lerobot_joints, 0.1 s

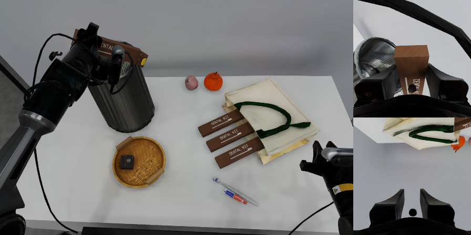R joints -11 55 -9 -9 -20 6, 276 -317 273, 95 -5 -31, 6 100 1, 26. L joints -15 85 -83 46 36 78, 458 297 468, 90 23 -36, 43 -52 74, 44. Camera -9 7 851, 54 10 -84, 7 -99 -8
{"right_j1.pos": -11.4, "right_j2.pos": 54.6, "right_j3.pos": -9.3, "right_j4.pos": -8.6, "right_j5.pos": -20.4, "right_j6.pos": 5.9, "right_grip.pos": 26, "left_j1.pos": -15.3, "left_j2.pos": 85.0, "left_j3.pos": -83.1, "left_j4.pos": 46.1, "left_j5.pos": 36.2, "left_j6.pos": 77.9, "left_grip.pos": 44}

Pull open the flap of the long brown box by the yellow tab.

{"right_j1.pos": -11.4, "right_j2.pos": 54.6, "right_j3.pos": -9.3, "right_j4.pos": -8.6, "right_j5.pos": -20.4, "right_j6.pos": 5.9, "right_grip.pos": 27, "left_j1.pos": -9.9, "left_j2.pos": 88.5, "left_j3.pos": -82.4, "left_j4.pos": 67.6, "left_j5.pos": 29.2, "left_j6.pos": 77.1, "left_grip.pos": 41}
